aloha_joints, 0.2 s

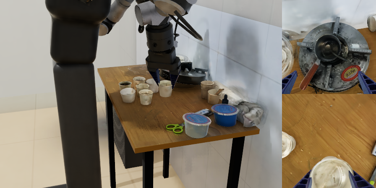R joints -66 -73 84 -141 -47 60 -42, 255 -143 108, 24 25 -94, 74 -67 0, 51. L joints -25 27 -15 -138 22 108 59, 387 149 204, 57 -12 -81, -19 -98 1, 90. Camera -120 -1130 512, 25 89 -39, 96 -28 0
[-0.437, 0.473, -0.256, -2.407, 0.376, 1.889, 1.035, 0.87, -1.154, -1.265, 1.474, -2.460, -0.817, 1.055, -0.740, 0.50]

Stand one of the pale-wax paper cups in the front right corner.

[-0.752, 0.712, -0.590, -2.274, 0.753, 1.909, 0.614, 0.76, -1.106, -1.521, 1.543, -2.477, -0.921, 0.817, -1.212, 0.43]
